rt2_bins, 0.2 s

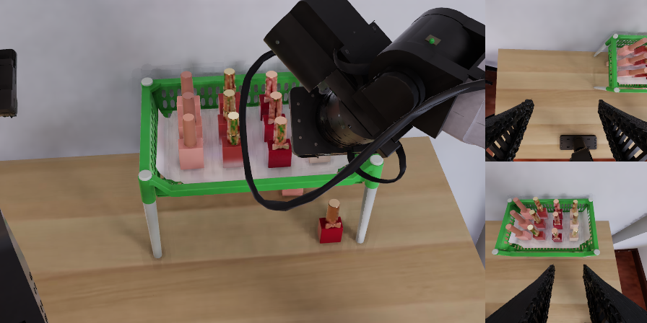R 259 -69 265, 66 1 -75, 1 -100 -1, 42. L 283 311 300, 47 -2 -88, 1 -100 2, 94. Camera -250 64 742, 70 -6 -71, -8 -100 0

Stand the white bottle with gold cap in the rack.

0 128 128 128 128 128 128 139 128 128 128 128 128 128 0
